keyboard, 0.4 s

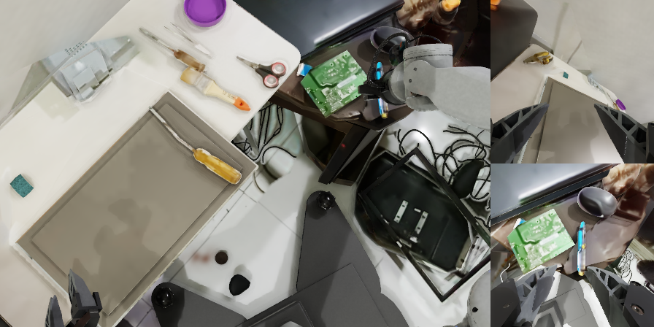R 300 970 427, -2 95 31, 100 0 4, 51. L -305 835 11, -40 37 84, 58 -61 54, 74. Camera 1068, 0 96 27, 100 0 0

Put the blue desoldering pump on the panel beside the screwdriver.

R> d11 f6 w2 e1 L> x1
